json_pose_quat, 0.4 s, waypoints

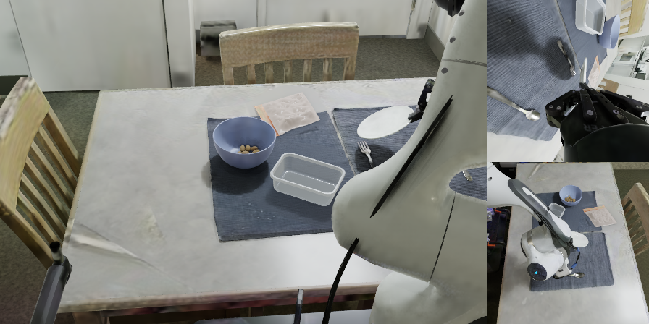R 589 -213 127, 37 60 -71, 36 61 71, 3. Camera -404 261 837, 77 -6 -64, -8 -100 0
{"arm": {"position": [0.589, -0.213, 0.127], "rotation": [0.108, 0.244, 0.891, 0.368], "gripper": 0.003}}

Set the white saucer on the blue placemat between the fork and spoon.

{"arm": {"position": [0.554, -0.296, 0.105], "rotation": [0.103, 0.256, 0.889, 0.365], "gripper": 0.000}}
